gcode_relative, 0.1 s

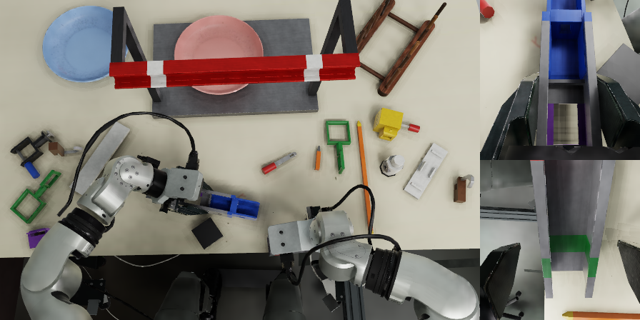R 217 -159 24, -1 3 -100, 99 13 -1, 77. L 284 48 47, -14 -75 -64, -98 18 1, 38. Camera 136 -21 830, 28 1 -96, 2 -100 0

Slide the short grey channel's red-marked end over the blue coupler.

T1 G91 G1 X-0.3 Y0.6 Z-0.3 A-0.3 B0.0 C0.1 S35.7
T2 G91 G1 X0.0 Y0.0 Z0.0 A0.0 B0.0 C0.0 S0.0
